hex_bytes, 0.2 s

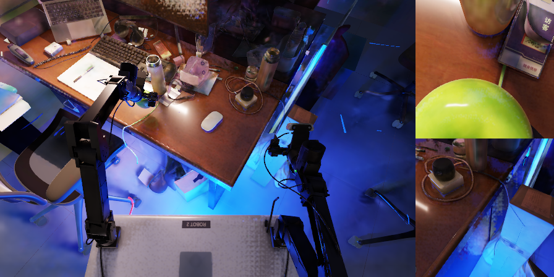R 294 702 413, 1 44 90, 100 0 -1, 86. L -263 790 650, 11 88 46, 97 1 -25, 79. Camera 872, 1 87 50, 100 -2 0

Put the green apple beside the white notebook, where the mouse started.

80080080080080080005F7C56C08ED81980B7D2462
